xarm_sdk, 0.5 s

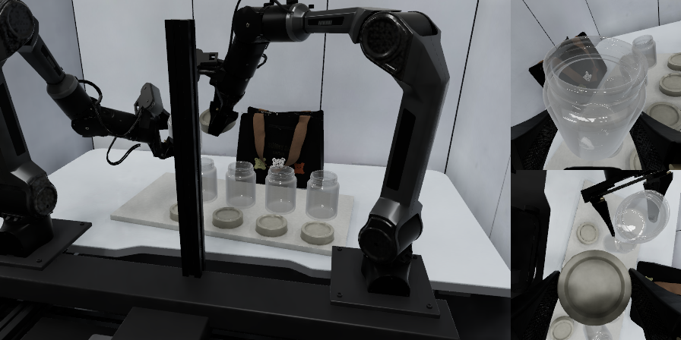R 216 18 269, 23 42 -88, 94 14 32, 73. L 307 117 196, 56 -76 -32, -81 -42 -42, 75. Camera -576 -188 487, 92 14 -38, 16 -99 1
right.set_servo_cartesian([216.4, 17.9, 268.7, 160.0, -21.4, 106.0])
right.set_gripper_position(620)
left.set_servo_cartesian([306.6, 117.0, 195.6, -127.6, -58.1, -110.6])
left.set_gripper_position(635)

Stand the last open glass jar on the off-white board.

right.set_servo_cartesian([230.5, 59.7, 207.5, 165.6, -27.0, 82.8])
right.set_gripper_position(500)
left.set_servo_cartesian([319.0, 187.1, 168.9, -146.5, -65.5, -82.1])
left.set_gripper_position(529)
